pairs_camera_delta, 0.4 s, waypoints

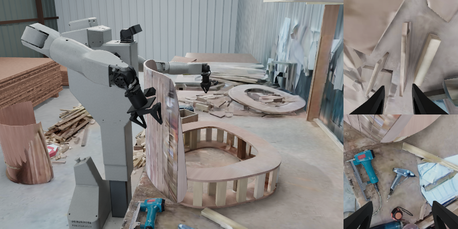R -73 34 1145, 44 79 44, 85 -20 -49, 70. L 300 -202 2607, 11 85 52, -45 51 -73, 33. Camera 881, 0 -94 -34

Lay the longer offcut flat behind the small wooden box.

R: position x=+3 y=+37 z=-8 rotation rx=+3.1 ry=+2.3 rz=+0.8 grip=+1 | L: position x=+8 y=+36 z=+6 rotation rx=-1.6 ry=+0.8 rz=+1.9 grip=+1
